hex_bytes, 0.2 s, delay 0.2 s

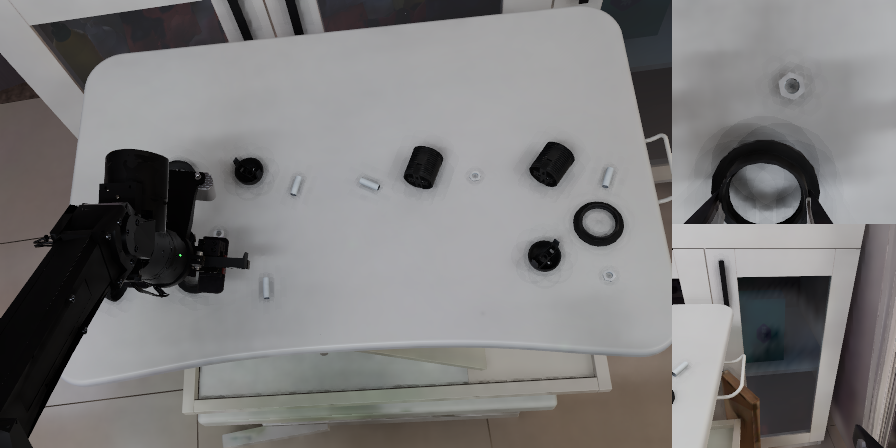R 320 746 232, 8 12 99, 100 2 -8, 88. L -281 822 321, 2 97 24, 99 1 -12, 43. Camera 849, -12 90 41, 99 13 0

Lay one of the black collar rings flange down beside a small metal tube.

8008008008008008000008339417F278A8169C6FFF
